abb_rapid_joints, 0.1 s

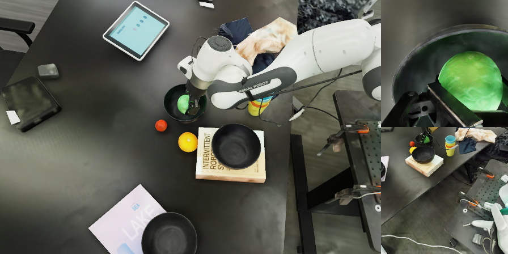R joints -11 67 -2 -64 15 147 -32, 802 -157 41, 29 6 -95, -17 99 2, 71. Camera 749 396 976, 3 -44 -90, -100 -7 0
MoveAbsJ [-11.0,67.3,-1.9,-64.4,14.6,147.3,-32.3], vmax, fine, tool0;
g_MoveTo 70.5;

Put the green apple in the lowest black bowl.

MoveAbsJ [-10.6,66.9,-2.0,-65.5,14.6,149.5,-32.9], vmax, fine, tool0;
g_MoveTo 30.2;
